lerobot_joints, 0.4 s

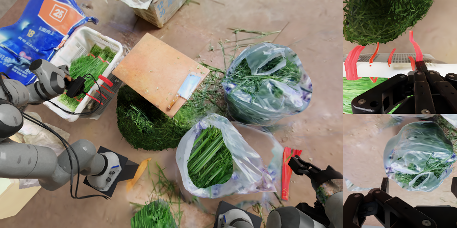R joints -4 -64 -7 -162 -4 126 -7, 344 -446 788, 48 -1 -88, 0 100 -1, 88. L joints 64 5 -21 -145 2 149 -37, 344 697 494, 1 -1 -100, -98 19 -1, 1. Camera 213 -133 1444, 19 25 -95, 37 -91 -17
{"right_j1.pos": -4.3, "right_j2.pos": -64.3, "right_j3.pos": -7.3, "right_j4.pos": -161.7, "right_j5.pos": -3.6, "right_j6.pos": 125.9, "right_j7.pos": -6.9, "right_grip.pos": 100, "left_j1.pos": 63.6, "left_j2.pos": 4.6, "left_j3.pos": -20.9, "left_j4.pos": -144.6, "left_j5.pos": 2.0, "left_j6.pos": 148.6, "left_j7.pos": -37.3, "left_grip.pos": 1}

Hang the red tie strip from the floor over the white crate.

{"right_j1.pos": -4.3, "right_j2.pos": -64.3, "right_j3.pos": -7.3, "right_j4.pos": -161.7, "right_j5.pos": -3.6, "right_j6.pos": 125.9, "right_j7.pos": -6.9, "right_grip.pos": 100, "left_j1.pos": 64.6, "left_j2.pos": 13.5, "left_j3.pos": -17.9, "left_j4.pos": -134.2, "left_j5.pos": 7.4, "left_j6.pos": 146.7, "left_j7.pos": -37.1, "left_grip.pos": 0}
